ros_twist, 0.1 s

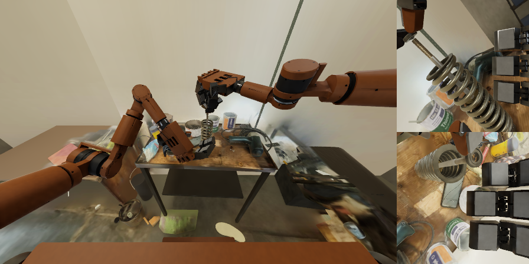R 585 -44 317, -1 -2 -100, -99 16 0, 17, tips -133 -58 126, -130 -90 119, -92 -104 117, -72 -130 105. L 530 21 195, 89 -46 0, -46 -89 0, 60, tips -135 57 130, -153 124 129, -129 152 128, -102 175 117. Base. Head 0 36. Camera 82 1 547, 81 0 -59, 0 -100 0

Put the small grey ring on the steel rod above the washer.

right_twist: {linear: {x: -0.002, y: -0.001, z: -0.030}, angular: {x: 0.00, y: 0.00, z: 0.00}}
right_gripper: {position: 0.017}
right_thumb: {thumb_x: 0.000, thumb_y: 0.000, thumb_z: 0.000}
right_index: {index_x: 0.000, index_y: 0.000, index_z: 0.000}
right_middle: {middle_x: 0.000, middle_y: 0.000, middle_z: 0.000}
right_ring: {ring_x: 0.000, ring_y: 0.000, ring_z: 0.000}
left_twist: {linear: {x: 0.000, y: 0.000, z: 0.000}, angular: {x: 0.00, y: 0.00, z: 0.00}}
left_gripper: {position: 0.059}
left_thumb: {thumb_x: 0.000, thumb_y: 0.000, thumb_z: 0.000}
left_index: {index_x: 0.000, index_y: 0.000, index_z: 0.000}
left_middle: {middle_x: 0.000, middle_y: 0.000, middle_z: 0.000}
left_ring: {ring_x: 0.000, ring_y: 0.000, ring_z: 0.000}
cmd_vel: {linear: {x: 0.000, y: 0.000}, angular: {z: 0.00}}
head: {pan: 0.00, tilt: 0.00}
